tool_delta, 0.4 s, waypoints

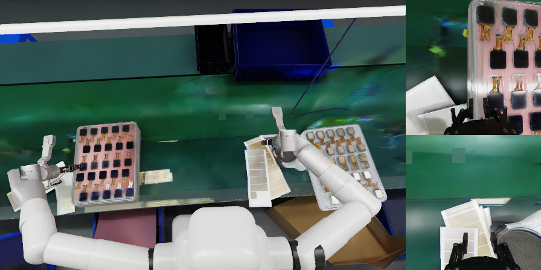R 320 1169 442, -3 94 34, 100 1 6, 43. L -591 1190 325, 13 91 39, 98 -18 10, 18. Camera 1271, 0 93 38, 100 0 0

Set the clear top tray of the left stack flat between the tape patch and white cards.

R500500500500500500499 L500500502500500500499
